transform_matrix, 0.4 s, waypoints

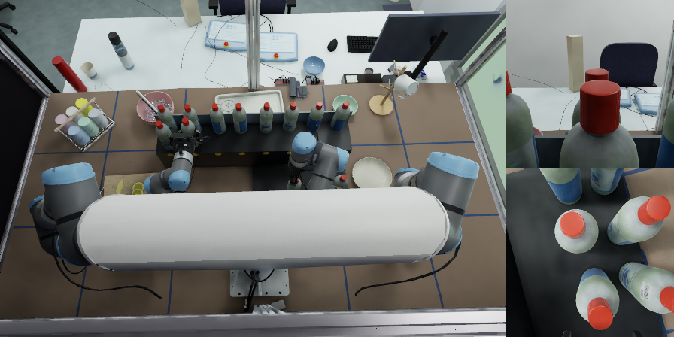R 332 -163 253, -1 0 -100, -96 27 1, 57. L 548 288 306, 94 -1 -34, -1 -100 0, 57. Camera -149 16 1496, 39 0 -92, -3 -100 -1
right matrix: -0.272 -0.962 -0.005 0.332 -0.962 0.272 0.005 -0.163 -0.003 0.007 -1.000 0.253; gripper: 0.057
left matrix: 0.343 -0.013 0.939 0.548 -0.007 -1.000 -0.011 0.288 0.939 -0.003 -0.343 0.306; gripper: 0.057

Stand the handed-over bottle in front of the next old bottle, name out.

right matrix: -0.271 -0.963 -0.004 0.330 -0.963 0.271 0.002 -0.169 0.000 0.004 -1.000 0.249; gripper: 0.058
left matrix: 0.343 -0.014 0.939 0.549 -0.007 -1.000 -0.012 0.289 0.939 -0.002 -0.343 0.306; gripper: 0.018
